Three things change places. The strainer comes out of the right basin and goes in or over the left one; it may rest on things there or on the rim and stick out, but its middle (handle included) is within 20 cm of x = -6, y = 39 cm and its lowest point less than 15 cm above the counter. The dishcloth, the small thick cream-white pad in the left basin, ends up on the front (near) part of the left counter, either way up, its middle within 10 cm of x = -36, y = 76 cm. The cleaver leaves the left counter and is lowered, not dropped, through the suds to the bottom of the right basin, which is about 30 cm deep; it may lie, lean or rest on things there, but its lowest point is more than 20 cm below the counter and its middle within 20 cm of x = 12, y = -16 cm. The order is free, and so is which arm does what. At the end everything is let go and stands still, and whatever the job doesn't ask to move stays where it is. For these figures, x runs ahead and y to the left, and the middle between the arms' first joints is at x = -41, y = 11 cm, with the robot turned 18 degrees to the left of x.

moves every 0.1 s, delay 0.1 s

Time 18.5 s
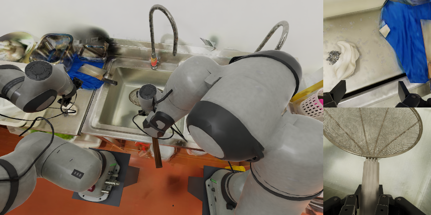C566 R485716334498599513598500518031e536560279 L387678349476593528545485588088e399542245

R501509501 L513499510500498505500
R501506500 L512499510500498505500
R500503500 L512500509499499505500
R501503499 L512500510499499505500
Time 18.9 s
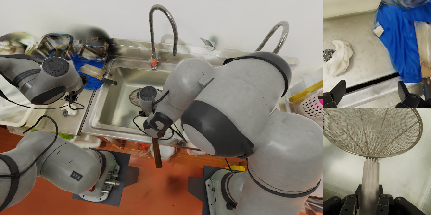C566 R485719334498599513598500518031e535562281 L392678353469591528544488589088e402540251

R501503499500501499538 L512499510500498504500
R501502500500501499538 L513499509500498504500
R501502499500500499538 L513500509500498505500
R502502499500500499528 L512500509499498505500
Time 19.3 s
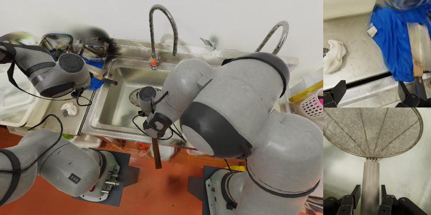C566 R485719334498599514599500517044e534562280 L397677357463589528543490590088e406539257

R503495498500500500519 L512500510500498505500
R503487498500500500510 L512500510500498504500
R505474496 L511501509500498504500
R508467494 L510502508499498503500
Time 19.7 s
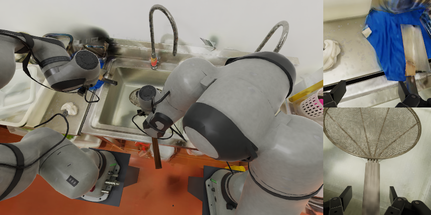C566 R485714335497599515599500517068e537559278 L402676362456585527541492591088e411538264

R508471494 L507502506499499503500
R511473494 L506502506499499503500
R513474494498501499500 L507502506499499503500
R514472495 L508502507499499503500
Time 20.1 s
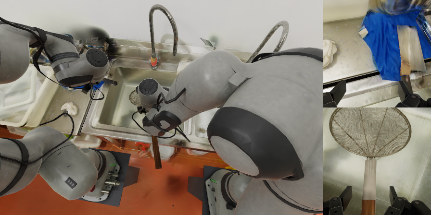C566 R487702334498599514599500516068e544552272 L405676365452584527540494591088e415538269

R517471494499501499505 L508503508500499503500
R519474493499502500505 L508503509500498503500
R516483493 L506503507
R516484494 L507503508499499503500
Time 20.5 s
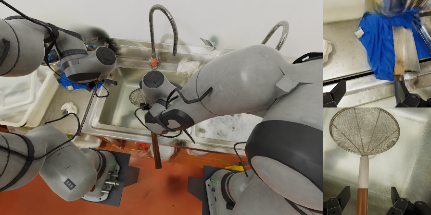C566 R494689332498599514599500514073e554544264 L409676370448581526539495592088e421538275

R518484493498501499500 L507504509499499503500
R524477493498502499505 L509505512499498504500
R525475493499502499505 L509507513500498503500
R522479493499502500506 L508507512500499503500
